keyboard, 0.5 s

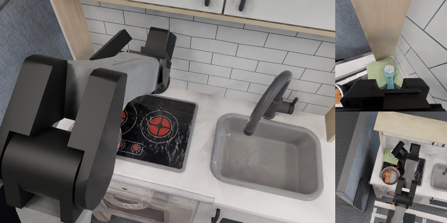R -101 561 428, -56 65 52, 61 -11 79, 19. Camera 648, 0 83 55, 100 0 0

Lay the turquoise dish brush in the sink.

> r44 s31 i4 e1 l1 x9
